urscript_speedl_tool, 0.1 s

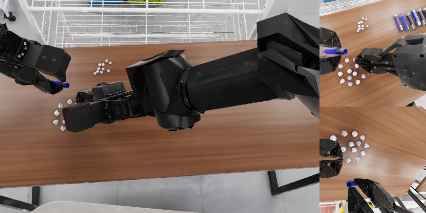R -153 821 303, -60 75 26, -23 -48 85, 2. L -195 776 334, 31 95 6, -31 16 -94, 13. Camera 901, 5 94 34, 100 -5 0

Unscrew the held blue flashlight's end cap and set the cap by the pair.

speedl(in_tool([0.003, -0.011, 0.024, 0.05, 0.01, 0.02]), a=5) # right
rq_move(255) # right
speedl(in_tool([0.000, 0.000, 0.000, 0.00, 0.00, 0.00]), a=5) # left
rq_move(255) # left
